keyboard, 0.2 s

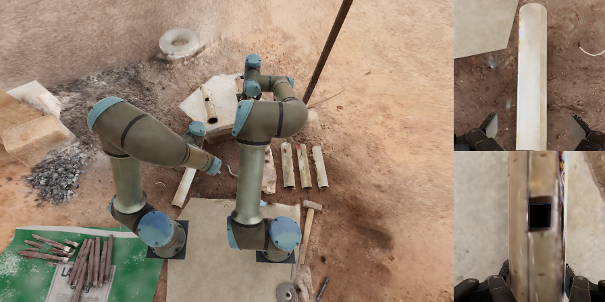R 127 1052 916, 0 100 1, 98 -1 22, 59. L -190 1149 566, -22 97 -12, -94 -18 28, 87. Camera 1287, 0 87 50, 100 -1 0

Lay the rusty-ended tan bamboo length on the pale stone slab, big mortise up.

R> f3 x40
